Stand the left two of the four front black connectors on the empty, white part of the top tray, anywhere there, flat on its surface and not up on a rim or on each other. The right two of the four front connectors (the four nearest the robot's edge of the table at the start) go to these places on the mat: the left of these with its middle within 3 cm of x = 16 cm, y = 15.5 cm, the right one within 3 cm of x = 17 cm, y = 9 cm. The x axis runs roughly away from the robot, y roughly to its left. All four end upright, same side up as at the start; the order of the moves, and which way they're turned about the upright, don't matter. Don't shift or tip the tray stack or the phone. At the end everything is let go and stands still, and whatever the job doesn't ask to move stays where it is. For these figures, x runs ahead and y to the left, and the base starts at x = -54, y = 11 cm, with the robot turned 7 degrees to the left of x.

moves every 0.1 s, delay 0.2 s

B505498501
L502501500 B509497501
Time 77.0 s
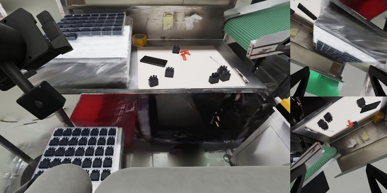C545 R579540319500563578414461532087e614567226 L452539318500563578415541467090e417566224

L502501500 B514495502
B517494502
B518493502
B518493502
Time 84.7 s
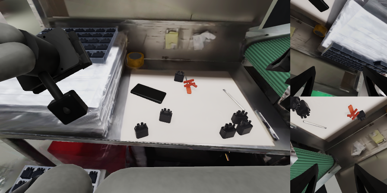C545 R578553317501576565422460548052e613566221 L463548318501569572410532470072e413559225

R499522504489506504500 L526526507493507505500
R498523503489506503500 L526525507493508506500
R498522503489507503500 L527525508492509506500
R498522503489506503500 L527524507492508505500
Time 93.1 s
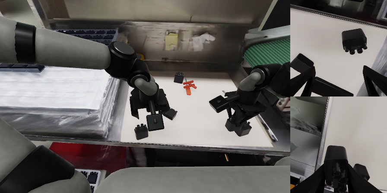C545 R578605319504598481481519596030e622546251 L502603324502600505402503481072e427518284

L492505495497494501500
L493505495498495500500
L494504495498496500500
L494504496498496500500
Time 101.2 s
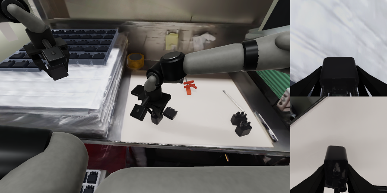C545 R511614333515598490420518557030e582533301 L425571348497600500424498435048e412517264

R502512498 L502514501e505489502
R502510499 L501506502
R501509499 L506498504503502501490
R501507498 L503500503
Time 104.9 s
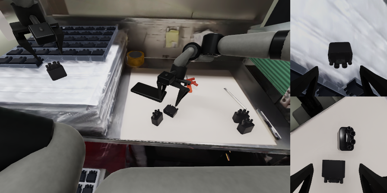C545 R518604347470584454420504559066e587536303 L422561354497600500424498435062e417505270

R508509501493500505500e492502507
R504502503496499504500
R504499505497500504500
R505503503496500504500
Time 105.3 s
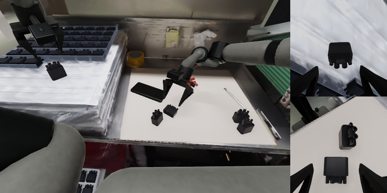C545 R521606348461575446420502560066e585539305 L422561354497600500424498435062e417505270

R506507501495500503500e491500506
R505505502496500503500e491499507
R504501502498499502500
R501498502
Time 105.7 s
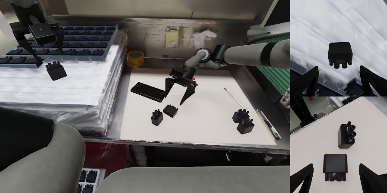C545 R523608349456568442421501562066e583540306 L422561354497600500424498435062e417505270

hold
hold
hold
hold
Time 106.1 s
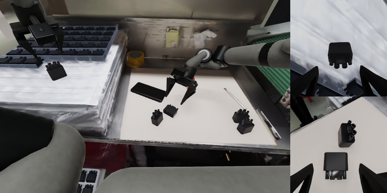C545 R524608350455568442421501561066e582540307 L422561354497600500424498435062e417505270

hold
hold
R500506499
R499510498
R497517496
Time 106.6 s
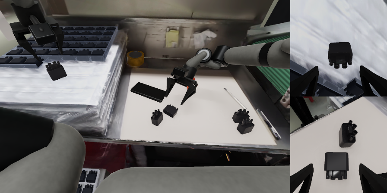C545 R524608350456568442421501561066e582541307 L422561354497600500424498435062e417505270

R497521496
R499523496 L499502499
R498522495 L499502499
R498519495
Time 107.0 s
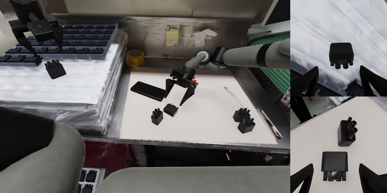C545 R525608346455568442421500562066e584539304 L425558351498600500423498436062e419502268

R499516496 L499497500
R499513497 L499498500
R499510497 L500498500
R499509497
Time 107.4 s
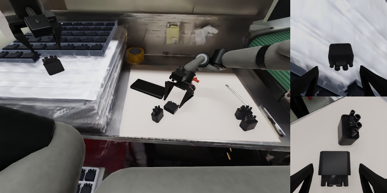C545 R530610348455568442421500561066e589539307 L430555353497600500424498435062e426501269

R499508497
R500506498500499499471
R500504499500499499471
R500503499500500499480
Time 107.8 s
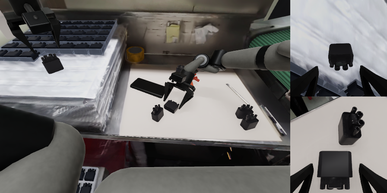C545 R530610347456568442421500561057e589539307 L430553353497600500424498435062e426500269

R500503499500500499489
R500503499500500499489
R500503498499500499489
R500494499502499499490
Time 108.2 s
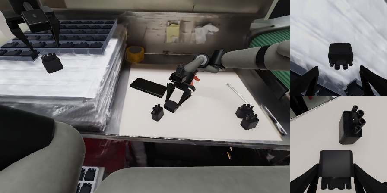C545 R530610347456569442420500561048e589538307 L430552353497600500424498435062e426500269

R500485499505498499490
R501483502512497500490
R501483507518497500490e509471491
R502485505520496500490e510472490
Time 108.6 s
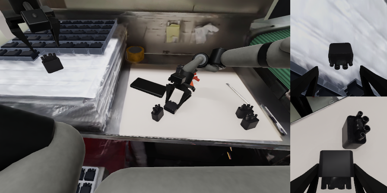C545 R530607346460573445418498557048e591534306 L430552353497600500424498435062e426500269

R502485503519495499490
R503487503519495499490
R502488504519495499490
R503489503518495499490
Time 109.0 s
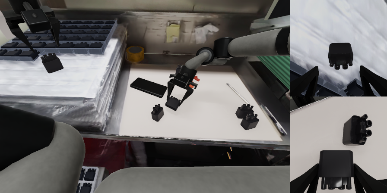C545 R531604346466586463413486548048e595525301 L430552353497600500424498435062e426500269

R505490502518495498490
R504491501518495498490
R504492501518495497490
R505494500518494497490
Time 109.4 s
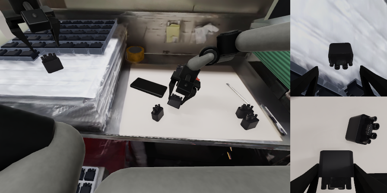C545 R533602345472594483409479535048e601521296 L430552353497600500424498435062e426500269

R505494500518494497490
R505495500518494496490e513495483
R505495500518494496490e512497484
R505496500517494495490
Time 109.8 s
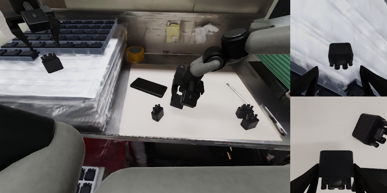C545 R535602344479598504404479520048e607519289 L430552353497600500424498435062e426500269

R505497500517495495490
R504497499517494494490
R505497498516494494490
R506497499515494493490e515521485
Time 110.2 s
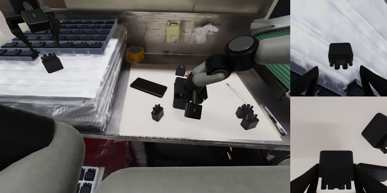C545 R537602343486596526401484506048e612520283 L430552353497600500424498435062e426500269

R506498499514495493490e515525485
R505502498509498496490
R505505495506499497490
R506501499509498496490
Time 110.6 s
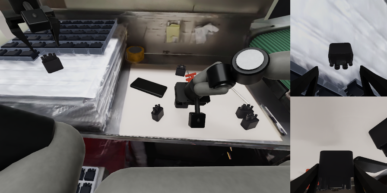C545 R539602341492590542400493495048e617527278 L430552353497600500424498435062e426500269

R507503496508497495490
R506507493504498496490
R504505496
R503503499
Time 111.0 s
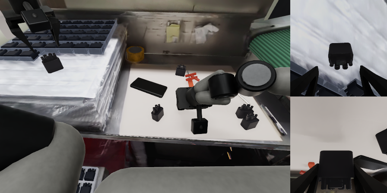C545 R540601341495585553400500491048e619536274 L430552353497600500424498435062e426500269

R502501500
hold
hold
hold
hold
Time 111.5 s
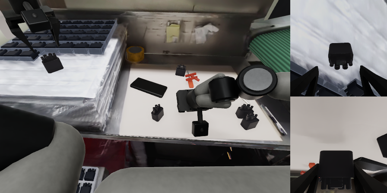C545 R541602341496585553400501491048e620538273 L430552353497600500424498435062e426500269

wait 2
R500506500
R500511499500501501490
R500514498
R500514498
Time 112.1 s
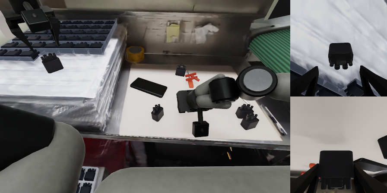C545 R541603340496585553400501491048e620539273 L430552353497600500424498435062e426500269

R500511500
R499509500500501502490
R499508500
R499507500
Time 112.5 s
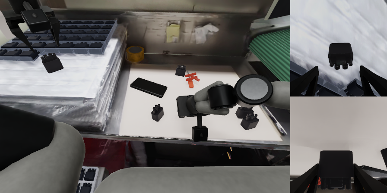C545 R542607340496585553400501492048e620542272 L430552353497600500424498435062e426500269

R499507500
R499506500
R498504500500500501515
R498502500500500501515
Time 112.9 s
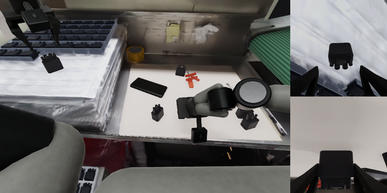C545 R542609340496585553400500492048e621543272 L430552353497600500424498435062e426500270

R498502500501501501512
R499502500
R500504500e500499502 L499503500e499500500
R501503499e499494503 L500503499e498497500
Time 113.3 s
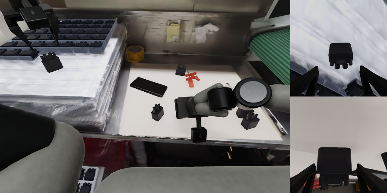C545 R538608336495584554400499492059e617544268 L427550349497600501424498435062e423500266

Re499491503 Le497494500
R500489493e502500494 Le499500500
R501478487e504510484 Le502507501
R503475488494498500500e503496492 Le500507500
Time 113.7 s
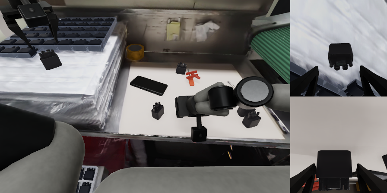C546 R535601335495585552400499491059e616539269 L424545348498600500425498434062e422495265

R505476488486495498500e499477505 L500504500e498502500
R504464496487493497500 L501500500e498498500
R504462502487494497500 L501497501e497497500
R502481501491496498500 L501498500e497497500
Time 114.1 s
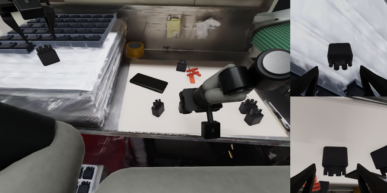C546 R541589334494592538401499486059e619535271 L427544353497600500424497435062e427496270

R499492502 L499499500e497497500
Le497497500
Le497497500
Le496498500
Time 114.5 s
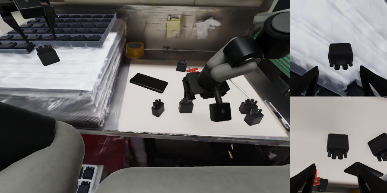C546 R542584335494595530401499484059e618529274 L428543353497600500424498435062e427496270

Le496498500
Le496498500
Le496498499
B500495500
B499490500
B499485500
B499482500
B499481500
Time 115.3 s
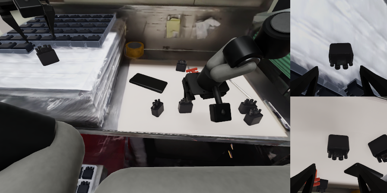C546 R542584334494595530401499483059e619529274 L429543353497600500424498435062e428495270

B498481500
B498481500
B498481500
B498481500
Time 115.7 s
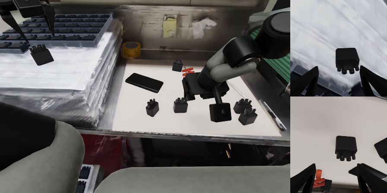C545 R541585332494595530401499483059e617530272 L427545351497600500424498435062e427497268

B498481500
B498481500
B498481500
B498481500
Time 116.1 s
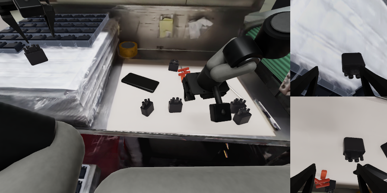C545 R543582333495595530401499485059e619526272 L429541353497600500424498436062e428493270

B498481500
B498482500
B498482500
B498482500
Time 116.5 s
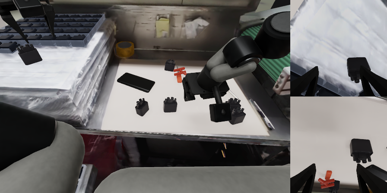C544 R541583332495595530401499486059e616527270 L428542354497600500423498437062e425494271

B498481500
B498486500
B499491500
hold
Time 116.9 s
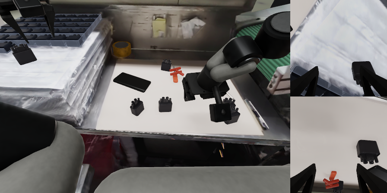C545 R541585331494595530401499483059e617530272 L427544349497600500425498434062e426497266

hold
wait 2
R503502499500500500511 L511505499500501500510
R507502498500500500511 L522509497500503500510
R509502497500499500507 L531512497500504499506
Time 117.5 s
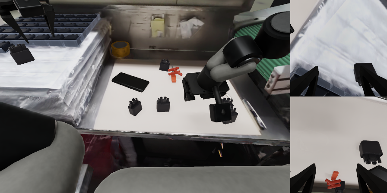C546 R541585331495595530401500486063e615530268 L428544353497600500423498437066e425496269

R510502498 L533510497501504499500e515483497
R509503498 L530510497501504500500e516482498
R510503498 L529509497501505502500
R511503498499500500500 L533510498501506501500
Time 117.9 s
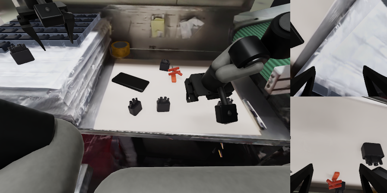C546 R544584329495595530401500484067e617532266 L442550350499600499418499443072e427492269

R512504498 L533513497501506500500
R513503498499499500500 L533514497501506500500
R515503497 L533515496500506500500
R515504497499500499500 L533514497500507501500
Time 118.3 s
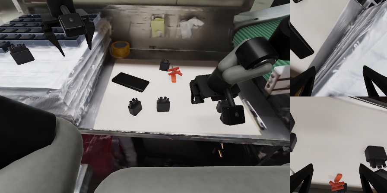C546 R547585327495596528402500482067e618534263 L455553349499600500414500449072e430490269

R515503498499500500500 L532517496499506500500
R515503497499499500500 L533518496499506500500
R516503498 L533518496500507500500
R516504498499500500500 L534517496500507499500e505506511
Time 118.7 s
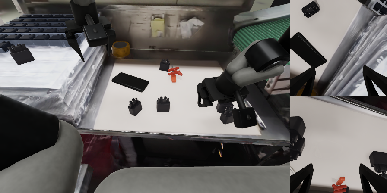C546 R553585326495596527402501479067e619537260 L468558347498600501409498458072e433489271

R517504498498499500500 L533518496499507499500e504507513
R517503498 L533519495499506499500
R516503497499500500500 L533519495499506499500
R515504497499500501500 L534517495499507500500
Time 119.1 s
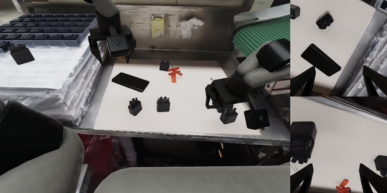C546 R559585324495597526403501477067e620540257 L482563346499600501405499469072e436490276

R515504496498499501500 L534517496499507500500e507511517
R515505496 L534518496500506499500e504516518
R514506497 L531520496499505499500
R513506497498500501500 L531520497499505500500
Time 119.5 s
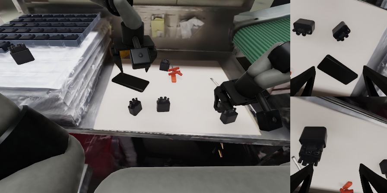C546 R564586323495597524403502475067e621544254 L496568343499600501402500480072e441491282

R513507497 L534520497500506499500e510517520
R512507498 L532522497500505499500e505522521
R511507498499500500500 L524524497499504500500
R508506499 L514518499
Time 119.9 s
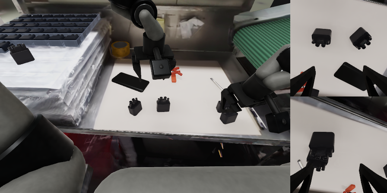C546 R569587321494597523404500473067e621546252 L510575341501600501401501488072e445496288

R507506500 L512515500500502500500e498520512
R507506500 L509516502500502499500e493525512
R507506499 L504521500
R505506499 L502517502500500500500
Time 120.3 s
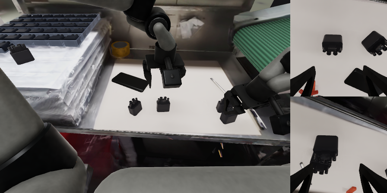C546 R571588321495597522404501473067e621547250 L516581340500600500400500493072e446502293

R505506500 L504511502e495517506
R504505500 L505510501501501499500e493520506
R504504500 L502511500
R504505500 L500509503
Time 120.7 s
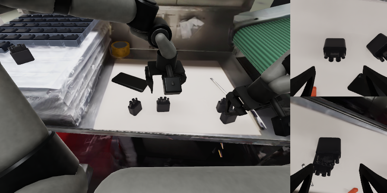C546 R572589321495597523404501473067e621548250 L517586339500600499400500495072e445508296

R504505500 L502507503501500500500
R504505500499500501500 L503508503e498513504
R503504500 L502506502e497513503
R501504500 L500505501
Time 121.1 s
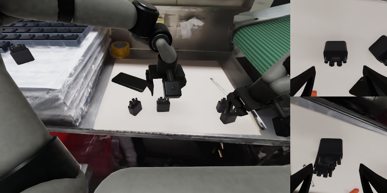C546 R573589321495597523404501472067e621548249 L517588340500600500400500495072e444510297

R501503500 L499502502
R501503500 L499502502
R501503500 L499502502
R500502500 L500502502
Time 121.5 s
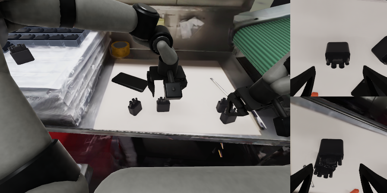C546 R573590321495597522404501472067e621548249 L518589339500600499400500495072e444512298

L500502501
L500502501
hold
hold
